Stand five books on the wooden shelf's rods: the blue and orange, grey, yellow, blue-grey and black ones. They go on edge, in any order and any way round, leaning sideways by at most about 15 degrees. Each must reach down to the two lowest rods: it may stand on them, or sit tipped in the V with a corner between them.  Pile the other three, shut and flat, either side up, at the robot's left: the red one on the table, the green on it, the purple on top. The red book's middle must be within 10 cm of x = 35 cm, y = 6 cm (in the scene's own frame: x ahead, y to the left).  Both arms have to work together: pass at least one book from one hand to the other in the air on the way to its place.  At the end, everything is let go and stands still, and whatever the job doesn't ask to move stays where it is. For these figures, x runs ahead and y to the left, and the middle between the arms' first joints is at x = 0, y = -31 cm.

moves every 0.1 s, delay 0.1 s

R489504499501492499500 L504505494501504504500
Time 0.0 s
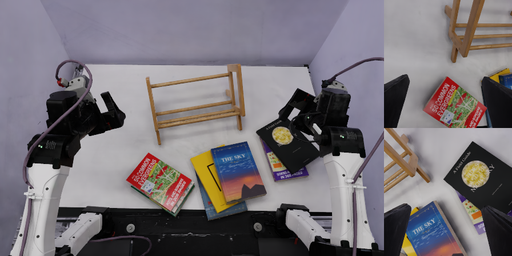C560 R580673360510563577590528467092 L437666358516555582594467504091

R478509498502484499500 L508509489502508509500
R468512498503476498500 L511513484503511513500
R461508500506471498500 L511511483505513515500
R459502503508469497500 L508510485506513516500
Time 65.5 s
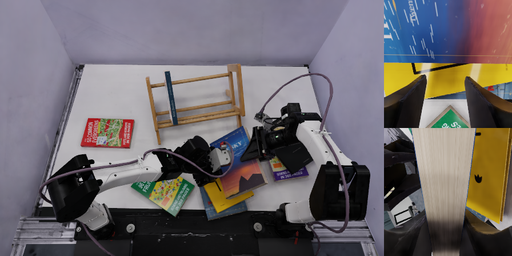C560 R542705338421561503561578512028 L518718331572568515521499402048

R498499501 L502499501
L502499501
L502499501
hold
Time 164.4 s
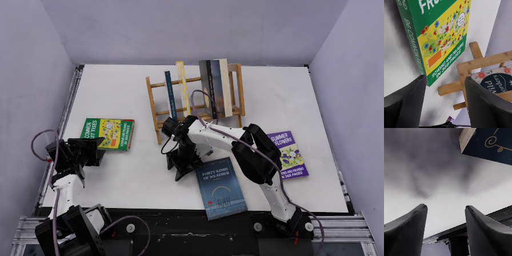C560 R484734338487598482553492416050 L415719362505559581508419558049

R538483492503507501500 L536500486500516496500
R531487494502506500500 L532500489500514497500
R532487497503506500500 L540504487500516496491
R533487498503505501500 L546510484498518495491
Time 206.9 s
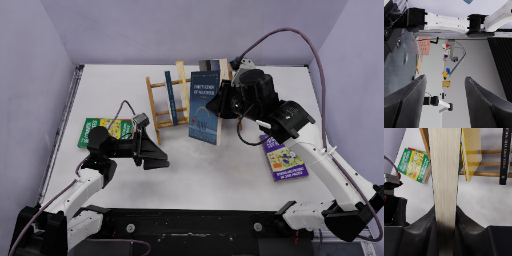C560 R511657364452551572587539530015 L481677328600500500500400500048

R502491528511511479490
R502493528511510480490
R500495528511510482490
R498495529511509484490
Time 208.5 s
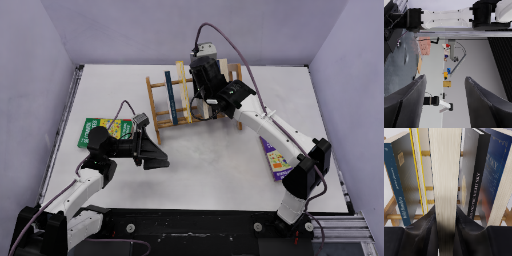C560 R506671394485550585598498518015 L481677328600500500500400500049

R494504519504500503490
R494503519504500503490
R494504518503500502490
R495506517
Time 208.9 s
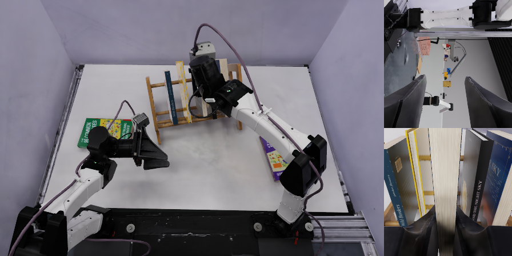C560 R505672397485549586598499518015 L481677328600500500500400500049

R496505517
R496503517503500502490
R496500516503500503490
R496497514504500503490
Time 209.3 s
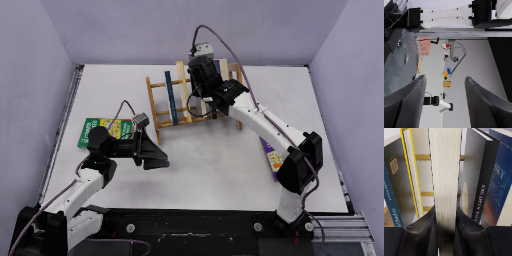C560 R505676399485550585598498518015 L481677328600500500500400500049

R496496511504500503490
R496495510504500503490
R497495509503500502490
R498496509503500502490
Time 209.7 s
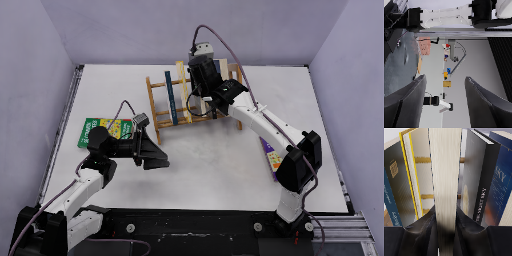C560 R505675399485550585598499518015 L481677328600500500500400500049

R498496509503500502490
R498496508503500502490
R498497506
R499498503
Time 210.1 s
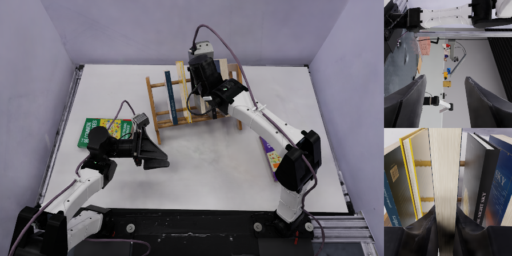C560 R504675401484548586598500518015 L481677328600500500500400500049

R499498501
hold
hold
hold
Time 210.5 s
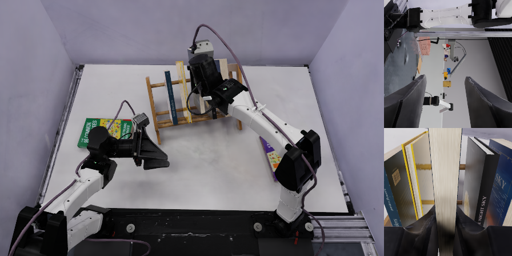C560 R504674402484547587598500518015 L481677328600500500500400500049

R500515504498500499490
R499530508496500499490
R499534509496500499490
R499543510495500498490
R499544510495500499490
R498536509496500500490
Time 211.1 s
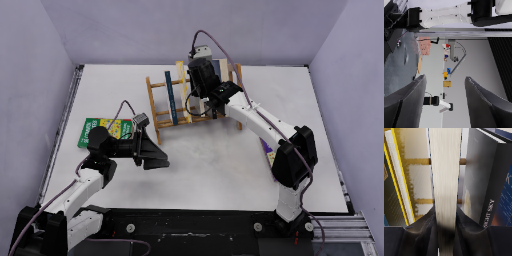C560 R504686405485552584598499518015 L481677328600500500500400500049

R497529508
R498516504
R498506501
hold
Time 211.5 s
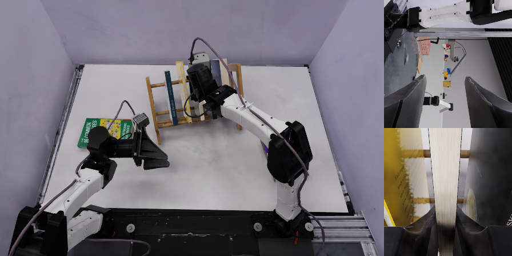C560 R504694407485554583598498518015 L481677328600500500500400500049

hold
R500500499500501501518
R500500499499501501518
R500501499499501501517
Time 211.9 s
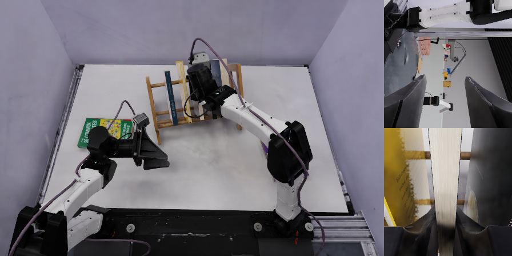C560 R503693408484551584598500518030 L481677328600500500500400500049

R502504496
R503505495497500499500
R503506495497500498500
R503505495497500498500
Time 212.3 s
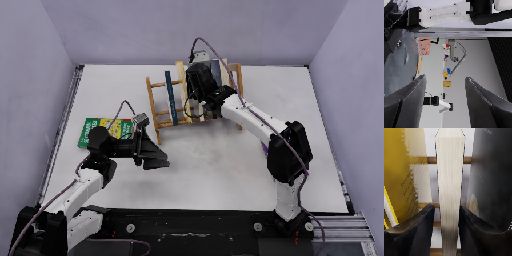C560 R503692408484551585598501518032 L481677328600500500500400500049

R505501485497500498500
R507496476497500498500
R507495478
R507488475
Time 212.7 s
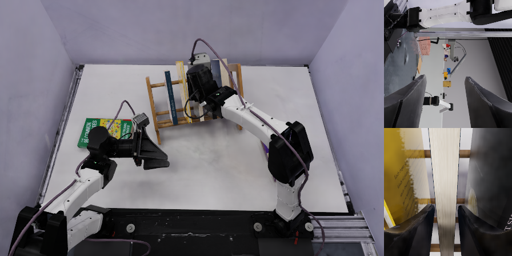C560 R505694405485554583598500518032 L481677328600500500500400500049

R504484475
R504488474
R504492480
R505494483
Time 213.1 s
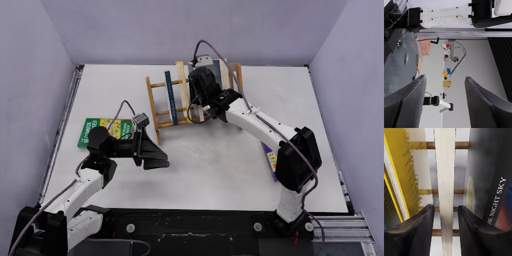C560 R505689399484553583598501518032 L481677328600500500500400500049

R506497485
R505498484
R504496484
R503494485
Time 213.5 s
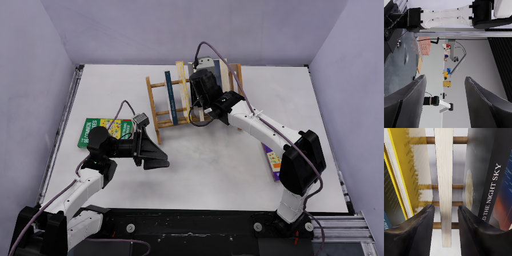C560 R506689396485554583598501518032 L481677328600500500500400500049

R504494485
R504495486
R504497488
R503499491
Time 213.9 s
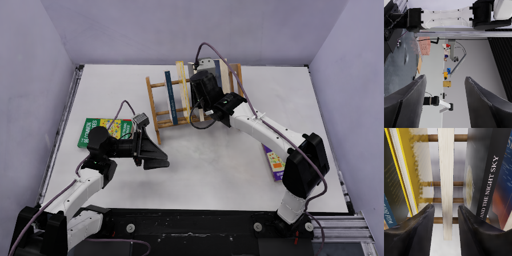C560 R506687394484553583598501518032 L481677328600500500500400500049

R503501493
R503501494
R502501494
R502501494
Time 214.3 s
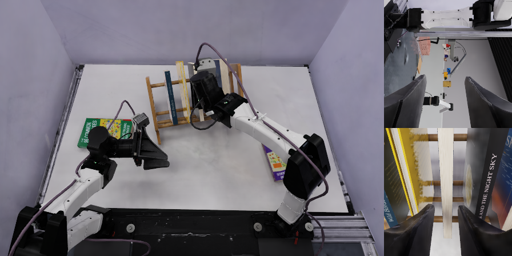C560 R507687394485553583598501518032 L481677328600500500500400500049

R502500494
R502499496
R502498498
hold
